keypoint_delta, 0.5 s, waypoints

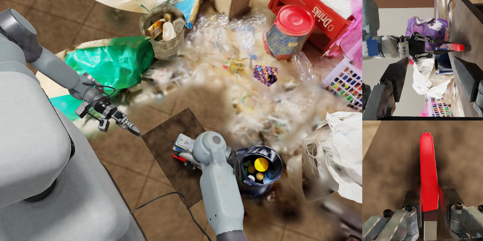R 26 1198 252, -19 98 8, 41 0 91, 21. L -158 1126 338, 78 0 -62, 0 100 1, 55. Camera 1371, 0 95 33, 100 0 0

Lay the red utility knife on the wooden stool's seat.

R501514500492500482507500517 L500500500500504500500495500
